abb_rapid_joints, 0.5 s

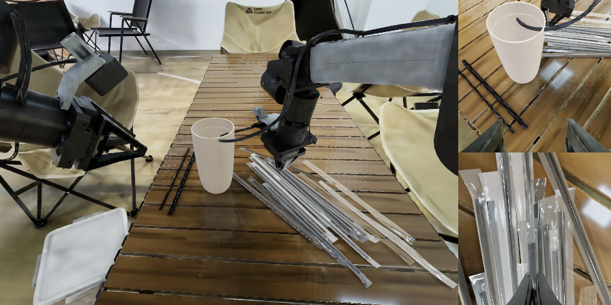R joints 30 145 129 -66 -2 -5, 449 -42 31, 11 10 -99, 58 -82 -2, 5. L joints -5 59 45 -32 31 26, 278 196 198, 54 -57 -61, -71 -71 3, 44. Camera 10 16 387, 80 11 -59, 12 -99 -2
T_ROB_R: MoveAbsJ [30.0,144.7,129.0,-65.9,-2.3,-5.0], vmax, fine, tool0;
T_ROB_R: g_MoveTo 4.7;
T_ROB_L: MoveAbsJ [-5.3,59.1,45.5,-32.3,31.3,26.0], vmax, fine, tool0;
T_ROB_L: g_MoveTo 44.3;

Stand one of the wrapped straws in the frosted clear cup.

T_ROB_R: MoveAbsJ [32.3,129.1,131.8,-65.0,-5.1,-3.1], vmax, fine, tool0;
T_ROB_R: g_MoveTo 2.2;
T_ROB_L: MoveAbsJ [-5.1,57.9,44.9,-31.1,32.2,26.5], vmax, fine, tool0;
T_ROB_L: g_MoveTo 44.9;
